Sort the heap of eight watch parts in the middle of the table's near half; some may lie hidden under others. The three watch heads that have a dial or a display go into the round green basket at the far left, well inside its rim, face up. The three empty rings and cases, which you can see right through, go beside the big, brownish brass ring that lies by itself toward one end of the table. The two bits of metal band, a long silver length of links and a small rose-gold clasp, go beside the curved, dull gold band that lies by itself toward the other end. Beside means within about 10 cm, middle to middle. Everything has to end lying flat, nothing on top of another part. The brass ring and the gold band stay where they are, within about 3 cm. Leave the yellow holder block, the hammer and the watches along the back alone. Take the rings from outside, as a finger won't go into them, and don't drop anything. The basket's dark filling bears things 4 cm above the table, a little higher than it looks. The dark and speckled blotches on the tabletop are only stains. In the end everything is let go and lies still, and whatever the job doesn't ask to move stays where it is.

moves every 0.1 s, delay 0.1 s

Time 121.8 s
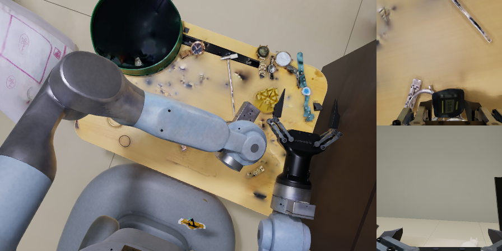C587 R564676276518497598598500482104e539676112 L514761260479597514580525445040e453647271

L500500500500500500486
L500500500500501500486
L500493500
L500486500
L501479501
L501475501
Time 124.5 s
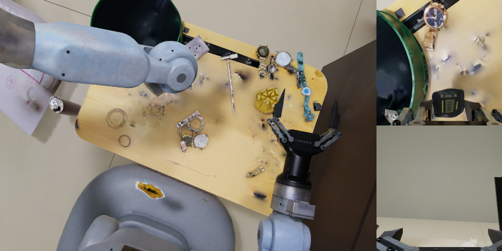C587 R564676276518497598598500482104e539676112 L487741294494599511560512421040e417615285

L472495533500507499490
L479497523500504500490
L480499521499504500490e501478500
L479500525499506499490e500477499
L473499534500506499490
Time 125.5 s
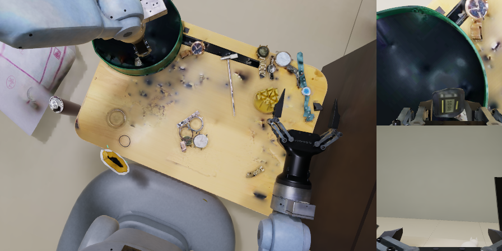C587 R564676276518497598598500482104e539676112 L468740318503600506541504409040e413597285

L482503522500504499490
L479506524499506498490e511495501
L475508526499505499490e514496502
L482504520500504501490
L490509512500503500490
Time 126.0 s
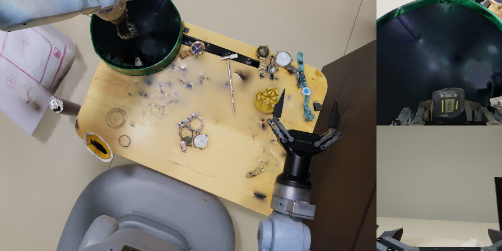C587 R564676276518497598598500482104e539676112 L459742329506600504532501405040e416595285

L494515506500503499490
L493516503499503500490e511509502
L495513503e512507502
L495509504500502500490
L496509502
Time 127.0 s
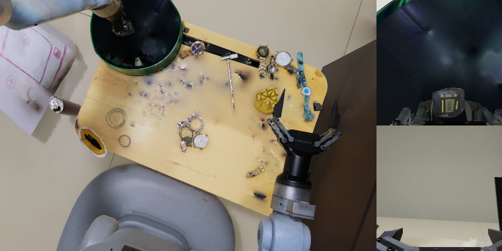C587 R564676276518497598598500482104e539676112 L456751332508600503527500404040e420602286

hold
hold
hold
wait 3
L500501499500501500514
L500501499500501500511
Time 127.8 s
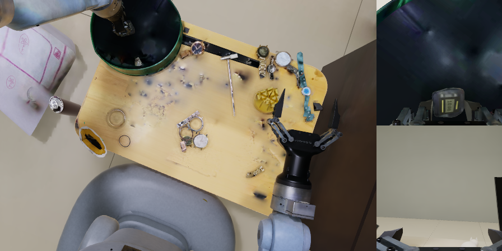C587 R564676276518497598598500482104e539676112 L456752332508600503527500404040e420603286

L499500499500500500508
hold
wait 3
L498490501
L497480501
L496470501
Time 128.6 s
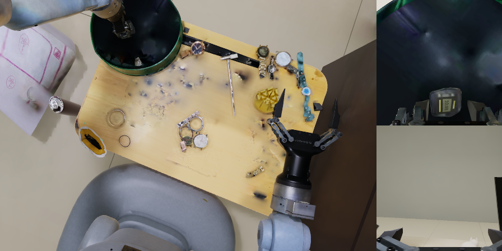C587 R564676276518497598598500482104e539676112 L457750332509600503526500403049e420601286

L496466499
L497478499
L499493499
L497501497
L497501498
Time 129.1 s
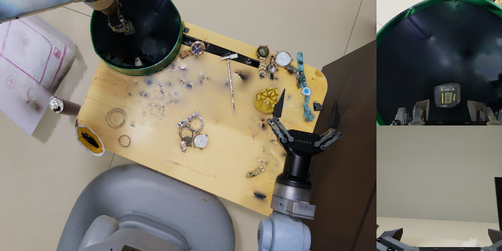C587 R564676276518497598598500482104e539676112 L456739332509600503526501403049e416592285

L497501499
L498501499
L498501499
L498501500
L498501500
L498501499
L498501499
L498501499
L498501499
L507501487499495501506
L516500475499491501506
L517499479499495500500
L517498480499494500500
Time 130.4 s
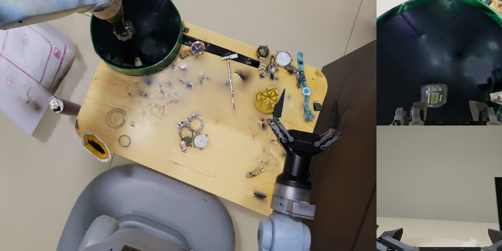C587 R564676276518497598598500482104e539676112 L459740326507600503534500406053e417592285

L519498476499490500500e513492500
L525499469499491500500e517490500
L521499471500491501500
L522499468499490501500
L525499468498491500500e517495500
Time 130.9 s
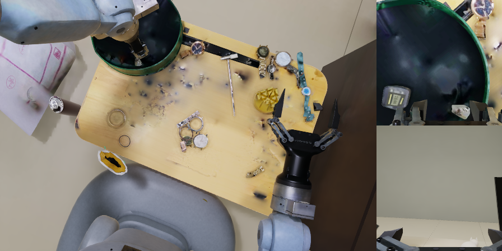C587 R564676276518497598598500482104e539676112 L468740314505600503551500414054e421589285

L526500468498491500500e522495500
L521501471500491501500
L522501470500491501500
L524504468499490501500
L524506469498490500500
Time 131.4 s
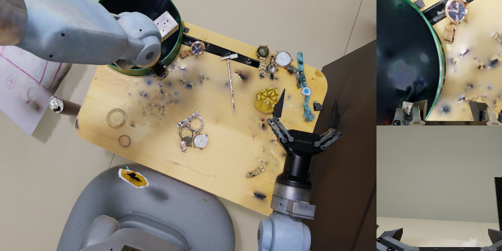C587 R564676276518497598598500482104e539676112 L478740300503600503565500424054e428589285

L524507469498491500500
L523509470499490500500
L524510469499490500500e499530504
L522511469499491501500e493538504
L524512467498489500500
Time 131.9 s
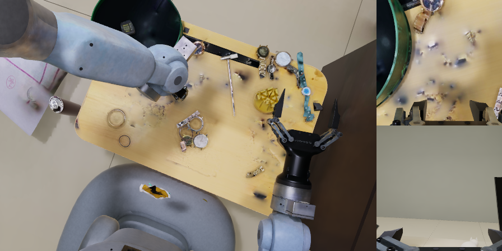C587 R564676276518497598598500482104e539676112 L490744285501600502580501440054e434598286

L524512468498489499500
L522512472499491500500e500537499
L513507484499495500500e489535499
L513506484498494499500
L512506487500493500500
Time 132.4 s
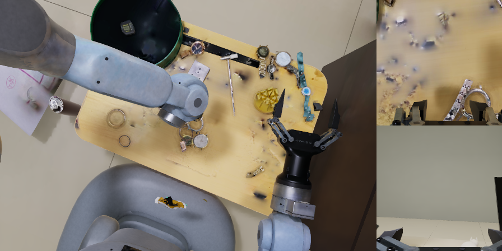C587 R564676276518497598598500482104e539676112 L499749272500600500588500453054e433614286

L514506484500495500500e497530496
L511505487499496500500e490534495
L508504490498496499500
L506503494500497500500
L505502496500497500500e493522495
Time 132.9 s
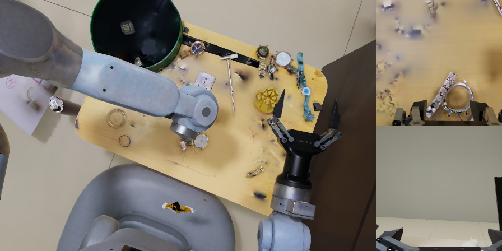C587 R564676276518497598598500482104e539676112 L503752266500600499591500460054e432624285

L507502493500497500500e489527493
L506504492499496499500
L506503493
L505502495500498500500e494520493
L505501497e492523492
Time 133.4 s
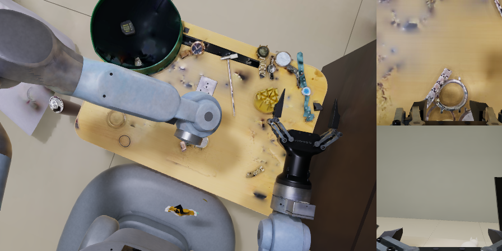C587 R564676276518497598598500482104e539676112 L505753263500600500593500464054e430632282

L503502496
hold
hold
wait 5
L500507500501501504500
L500512500502502506500
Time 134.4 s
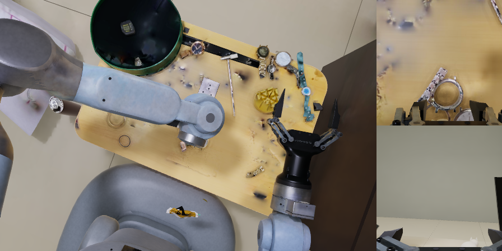C587 R564676276518497598598500482104e539676112 L506753262500600500594500465054e428637281

L502514498502502506500e515519491
L499512499502501506500e510520490
L502508496500500503500
L502506498
L501506500
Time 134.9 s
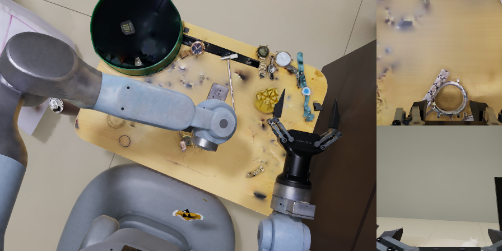C587 R564676276518497598598500482104e539676112 L506759263490599503592510463054e435644277

L501507499
L500508498e498510495
L499507498e497510495
L500503497
hold
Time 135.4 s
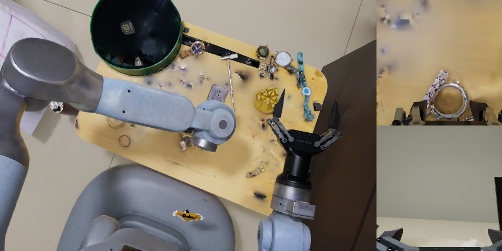C587 R564676276518497598598500482104e539676112 L506762262490599503592510463054e435647276

hold
hold
L500500500500500500475
L500500500500500500475
L500500500500500500482
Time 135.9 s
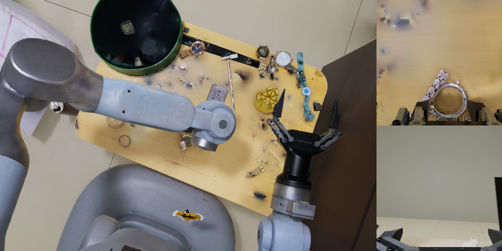C587 R564676276518497598598500482104e539676112 L506762263490599503592510463047e435647276

L500500500500500500485
L500500500500500500485
L500500500500500500485
L500492500
L500485500
L503476501
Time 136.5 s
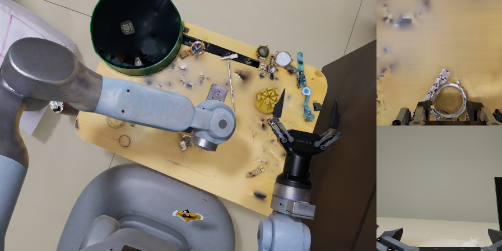C587 R564676276518497598598500482104e539676112 L505760263490599503592511463044e434646276

L503472500
L503482500
L502494500
hold
hold
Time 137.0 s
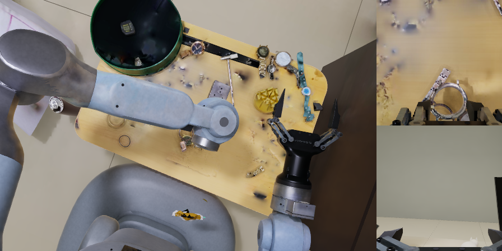C587 R564676276518497598598500482104e539676112 L506753263490599503592510463044e432642278

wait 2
L487499503500506499490
L474498507499512498490
L466498510498516498490
L467498509498517498490
L466499509498517498490
L466499508498517498490
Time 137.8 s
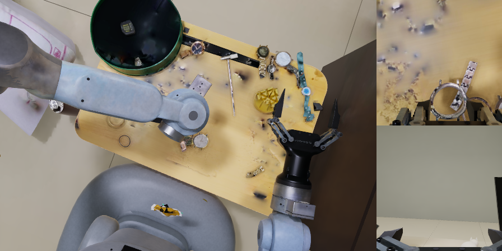C587 R564676276518497598598500482104e539676112 L493752267495600503581506441044e418637280

L466499509498517498490
L467500508498518498490
L466502509498517498490
L465502508497517498490e477472501
L467505508497516498490e484471502
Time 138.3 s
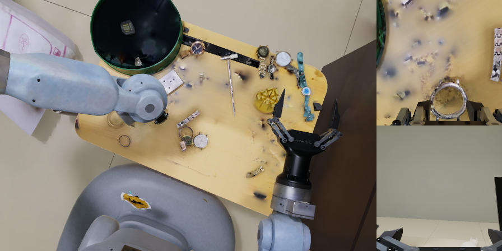C587 R564676276518497598598500482104e539676112 L478752272500600501560501420044e402629279

L469506510499514499490
L476505506499510500490
L484508504499508500490e505484505
L490511505499508499490e512485507
L490512505500507500490
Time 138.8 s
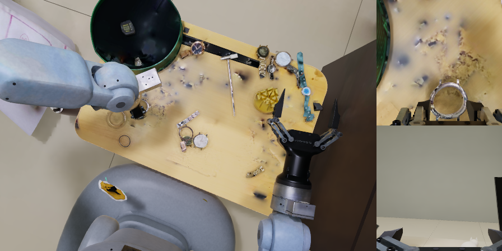C587 R564676276518497598598500482104e539676112 L465756275503600496538495408044e397618280

L491510504500505500490
L495507501499504500490e515489506
L497507501e520487508
L498506504
L498507502
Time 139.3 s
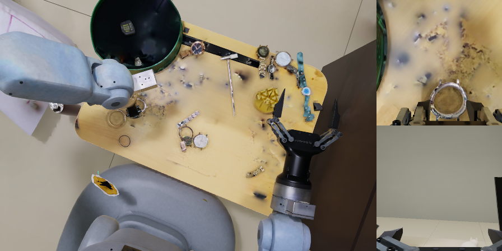C587 R564676276518497598598500482104e539676112 L463760276504600495532494405044e403614283

L499508501e518494505
L499507499e522490506
L497502502
L498500502
hold
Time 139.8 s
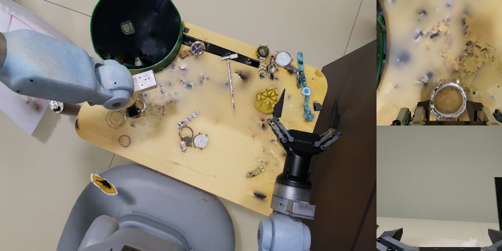C587 R564676276518497598598500482104e539676112 L462763276503600495531495405044e409612285

hold
hold
L501500500500501500514
L501500501500501500511
L500501501500500500508
hold
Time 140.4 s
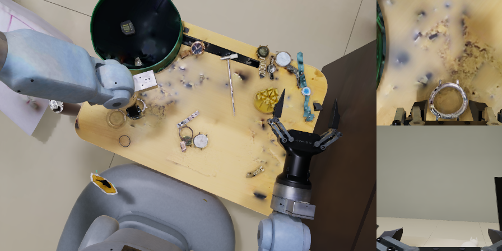C587 R564676276518497598598500482104e539676112 L463762276503600495531494405053e410612285

hold
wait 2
L499493500
L499486500
L499478501
L499475502e506470502
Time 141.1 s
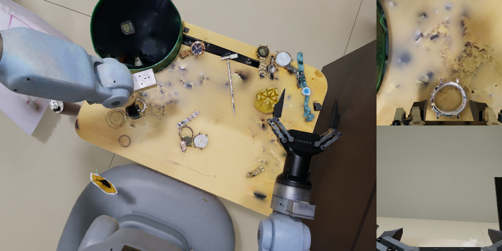C587 R564676276518497598598500482104e539676112 L462759277503600495531494405054e409610285

L500484501e510477502
L499494502
L498499499
hold
hold
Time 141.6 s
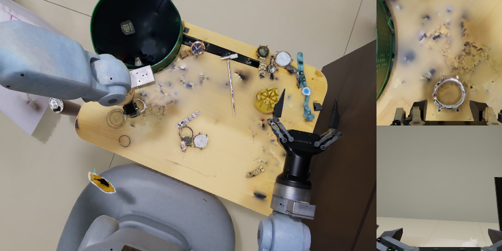C587 R564676276518497598598500482104e539676112 L462754277503600495531495405054e411603285

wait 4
L513499492501495501500
L526499485503490502500
L526499484501494500500
L526499484501494500500e527502503
L528499486503490502500e534504503
L533498482503490502500
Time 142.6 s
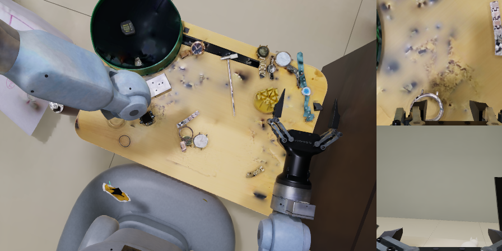C587 R564676276518497598598500482104e539676112 L472753271501600499546499411054e419606286

L521499488501494501500
L523500487501494501500
L527500486502490502500
L536499480502489501500
L523500489502493501500
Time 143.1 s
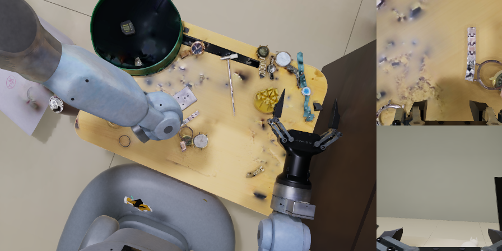C587 R564676276518497598598500482104e539676112 L484753265497600502558503419054e430610286

L523501489501494501500e509522497
L527501487502490502500e510531495
L536501480502488501500
L524501486501493500500
L519501491501494500500e501529493
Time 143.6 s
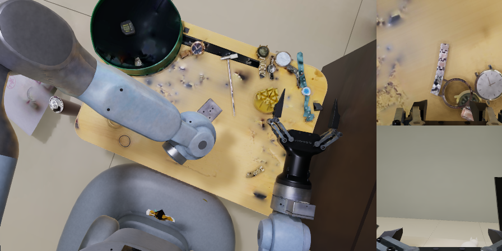C587 R564676276518497598598500482104e539676112 L498753257493600505571509431054e440622284

L517502492502492502500e499536491
L521502486500492501500
L518501489500494500500
L512500495501497500500e499521493
L508501496500497501500e495523492
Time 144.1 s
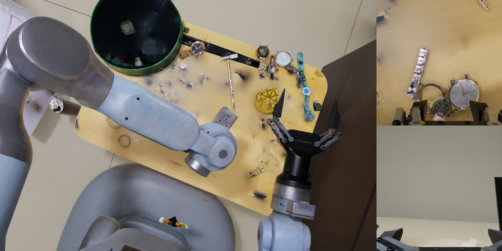C587 R564676276518497598598500482104e539676112 L506753253491599507578511438054e443632281

L508502492499496500500
L507501496500497500500
L507500495500497500500
L507500497501497501500e503513494
L508501496501498501500e503514493
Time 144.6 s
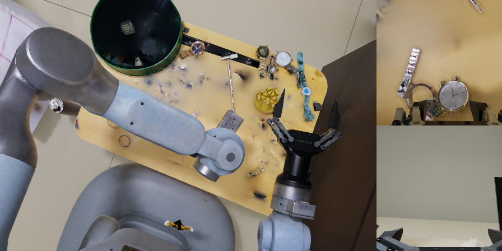C587 R564676276518497598598500482104e539676112 L509753251489599508581513443054e444639278

L507501494499498500500
L503500498
hold
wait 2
L500506500501500501500
L499511500
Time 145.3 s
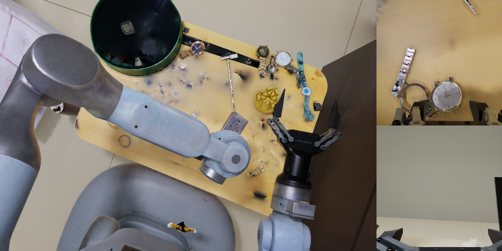C587 R564676276518497598598500482104e539676112 L511753250489599507582513444054e445642277

L498512499501500502500
L498511499
L499507499
L498507500e498508496
L499507501e498509496
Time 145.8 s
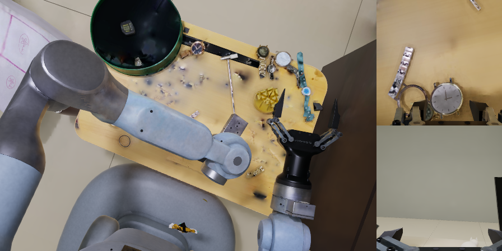C587 R564676276518497598598500482104e539676112 L511758250487599509582516444054e447644275

L498508500
L499507501
L499504500
hold
hold
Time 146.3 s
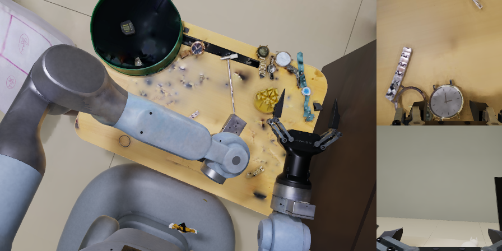C587 R564676276518497598598500482104e539676112 L511760250487599509582516445054e446647274

hold
L500501500500501500474
L500501500500501500474
L500500500500500500481
L500500500500500500486
L500500500500500500486
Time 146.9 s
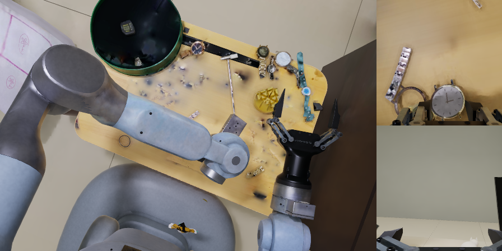C587 R564676276518497598598500482104e539676112 L511761250487599509581516444042e446647274

L500500500500500500486
L500494500
L500488500
L500481501
L501477502
L502484502
L502493501
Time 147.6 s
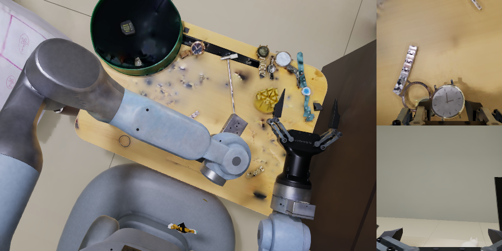C587 R564676276518497598598500482104e539676112 L510754249487599508581516444042e445644276

hold
hold
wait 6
L495497514500503500490
L489493527500506499490
L491494524500504499490
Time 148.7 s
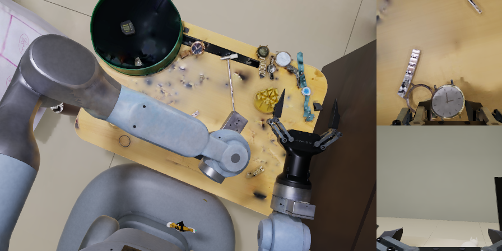C587 R564676276518497598598500482104e539676112 L509752253488599509580515442042e443642277

L490494522500505499490
L489493526499508498490
L485492534500509498490
L490495520500505499490
L490495519499505500490
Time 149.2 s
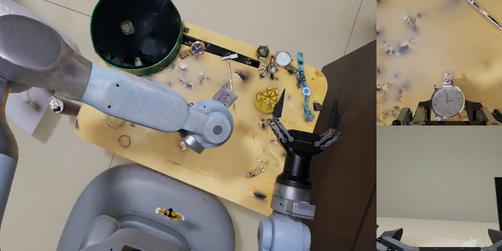C587 R564676276518497598598500482104e539676112 L504748267492599510573513433042e432634282

L489493525499508499490
L485491536500508498490
L490495521500505499490e492477506
L489495520500505499490e496474506
L488493527500508499490
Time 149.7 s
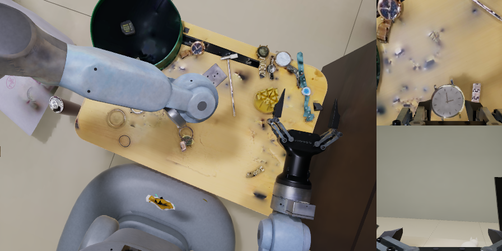C587 R564676276518497598598500482104e539676112 L499745278496600509565509425042e425626284

L483492535500508499490
L489495522500504500490
L488496522500504500490e500474504
L488495527499508499490e501466504
L482492540501508500490
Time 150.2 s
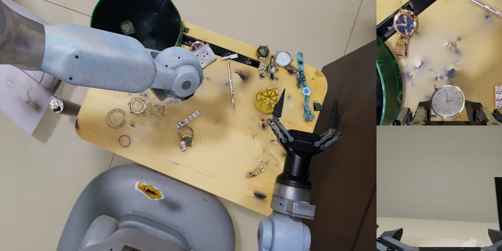C587 R564676276518497598598500482104e539676112 L494742290500600507555506417042e421615286

L487495525500504500490
L486498524500505500490e505476501
L485499529499508499490e506476500
L481497540501508499490
L487499526501504500490
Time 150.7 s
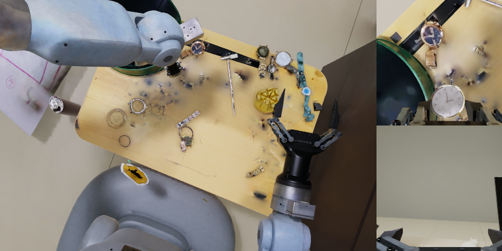C587 R564676276518497598598500482104e539676112 L488740305504600506543504410042e422602286

L487501523500503500490e508487500
L487502527499507499490e513484500
L480500540501508500490
L486500527501504500490
L488501525500504500490
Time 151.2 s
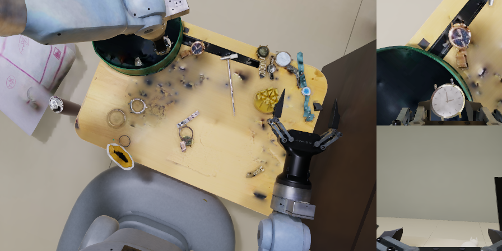C587 R564676276518497598598500482104e539676112 L482740319506600505534503406042e424597286

L487501529499508499490e517493500
L482502538500508499490e519494500
L485500527501505501490
L485503527501504500494
L488507525500507499500
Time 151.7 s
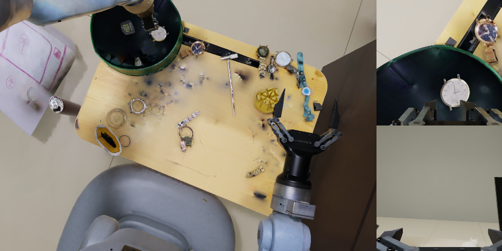C587 R564676276518497598598500482104e539676112 L477740332510599503523501403029e428596286

L484508529500506500500
L500500500500500500500
L500500500500500500500
L501501498498503499500
L495502506
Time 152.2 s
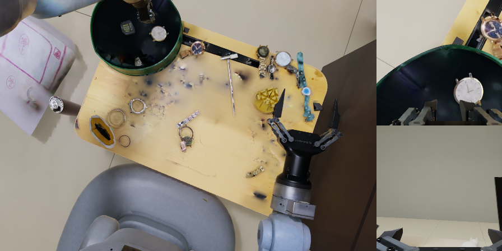C587 R564676276518497598598500482104e539676112 L475741337512599502516500401029e429599286

L497502500
L498502499
L498502499
L498501499
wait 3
L505505488499497504523
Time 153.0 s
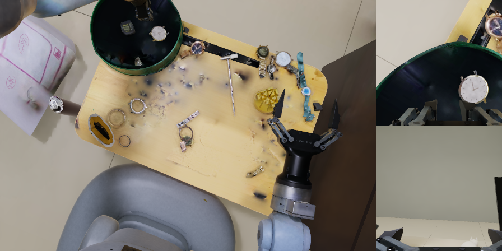C587 R564676276518497598598500482104e539676112 L475741338512599502516500401029e430600286

L510509478499495506523
L514507478499498504517
L509510484498498504505
L506512490499497504500
L507513491499498503500
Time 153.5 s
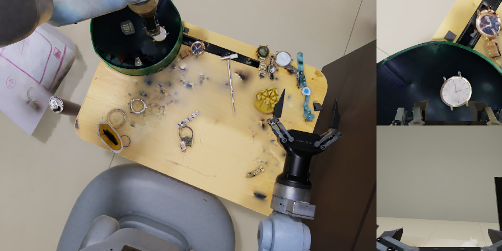C587 R564676276518497598598500482104e539676112 L477745330503600500523500403051e434601286

L505510493499498503500e518505498
L504507496e518501498
L500506501
L498506503
L500507501
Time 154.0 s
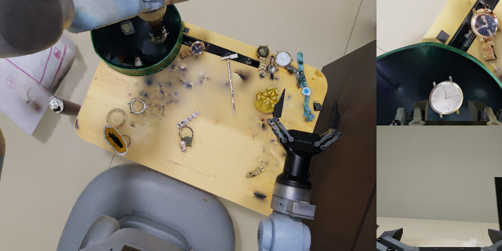C587 R564676276518497598598500482104e539676112 L478749328500600499525499403051e440603286

L501508500
L501508500
L501505500
L501502500
L502500501
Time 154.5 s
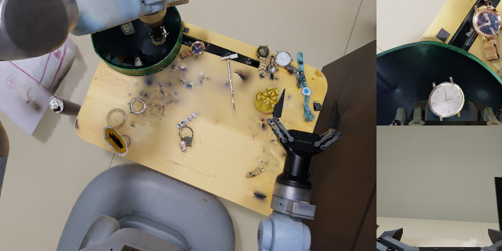C587 R564676276518497598598500482104e539676112 L478753327499600499525499403051e441606286

hold
hold
hold
hold
L500500500500500500477
L500500500500500500477
